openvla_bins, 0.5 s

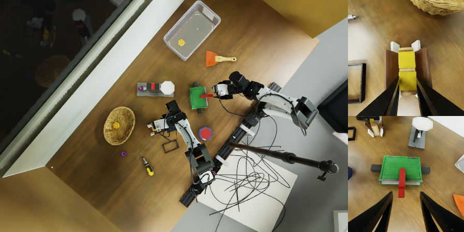R 229 -133 1330, -73 8 68, -13 -99 -2, 49. L -67 54 1372, -53 23 82, -31 -95 6, 28. Camera 1424, 0 -6 -100

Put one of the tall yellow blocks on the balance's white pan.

128 128 128 128 128 128 136 126 123 104 144 119 127 0
